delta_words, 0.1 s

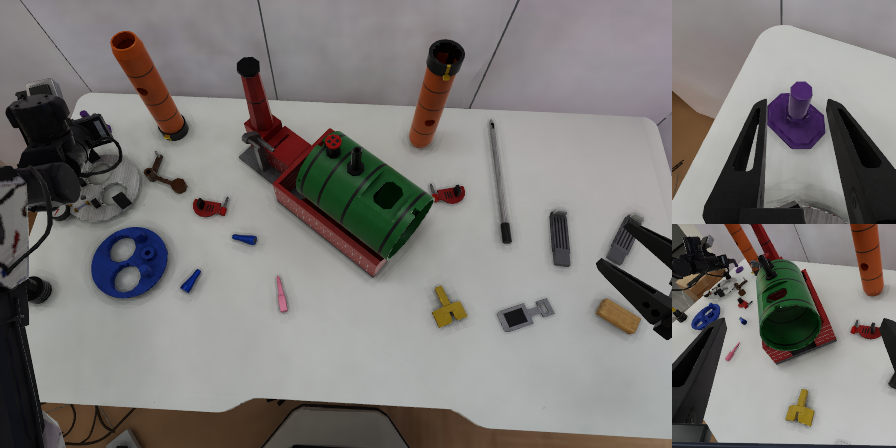R 317 450 159, -67 9 73, 70 41 59, 97. L -472 671 493, -28 50 82, 95 -1 33, 38. Camera 729, 0 92 39, 100 0 0

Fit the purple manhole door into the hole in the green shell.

R right 0 tipaway 0 open 1 L left 2 down 5 away 12 tipaway 0 open 1
